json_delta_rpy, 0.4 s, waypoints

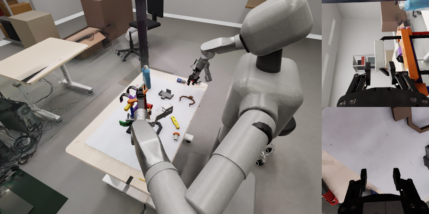R 361 -451 70, 26 20 -94, 50 81 31, 43. L 458 79 327, 51 -86 0, 0 1 -100, 29. Camera 95 614 844, 32 -65 -69, -90 -44 0

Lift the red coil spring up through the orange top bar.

{"right": {"position": {"x": -8.3, "y": -121.1, "z": -20.4}, "rotation": {"roll": -12.8, "pitch": 15.3, "yaw": 6.1}, "grip": 0.63}, "left": {"position": {"x": -0.1, "y": -0.1, "z": -0.1}}}
